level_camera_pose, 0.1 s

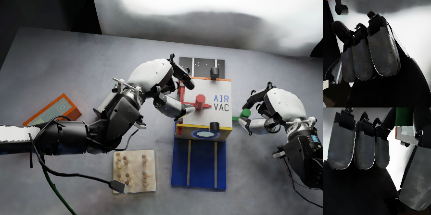R 221 681 286, -89 34 31, -32 0 -95, 21, tips 47 94 67, 50 47 72, 28 75 5, 41 72 -10, 52 72 -28. L 64 582 288, 98 19 -7, 7 0 100, 42, tips 35 -105 75, 36 -36 77, 22 -73 10, 36 -72 -4, 50 -71 -18. Camera 731, 0 91 41, 100 0 0
R555670322411534531468500405021t500500500i500500500m500500500r500500500l500500500 L516646322598519493507500600042t500500500i500500500m500500500r500500500l500500500

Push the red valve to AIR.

R555670322411534531467500405000 L521649322598518491509501600048
